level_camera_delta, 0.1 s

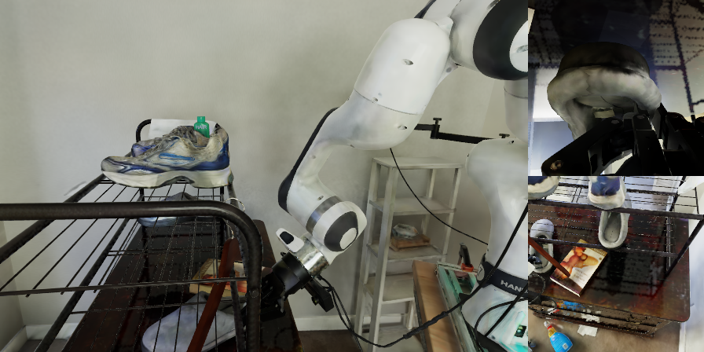R -24 465 522, -73 61 -32, 36 -6 -93, 11. Camera 512, 1 27 96, 100 -5 0

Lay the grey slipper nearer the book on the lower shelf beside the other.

R507489499500502500489
